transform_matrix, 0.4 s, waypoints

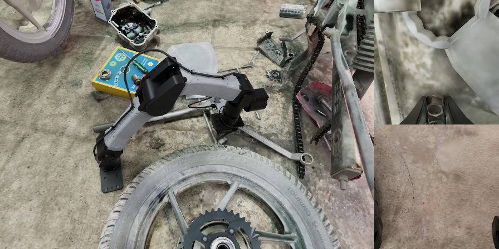R 273 -449 309, 49 -2 -87, -2 -100 1, 98. L 411 416 15, -13 1 -99, 99 0 -13, 18. Camera 184 6 779, 12 53 -84, 97 -24 -1
right matrix: 0.869 -0.024 0.495 0.273 -0.017 -1.000 -0.019 -0.449 0.495 0.008 -0.869 0.309; gripper: 0.098
left matrix: -0.001 0.991 -0.131 0.411 1.000 0.002 0.009 0.416 0.009 -0.131 -0.991 0.015; gripper: 0.018

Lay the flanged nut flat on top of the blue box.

right matrix: 0.868 -0.026 0.496 0.273 -0.019 -1.000 -0.019 -0.449 0.496 0.007 -0.868 0.309
left matrix: 0.026 0.989 -0.142 0.400 1.000 -0.024 0.010 0.425 0.007 -0.143 -0.990 0.053; gripper: 0.000
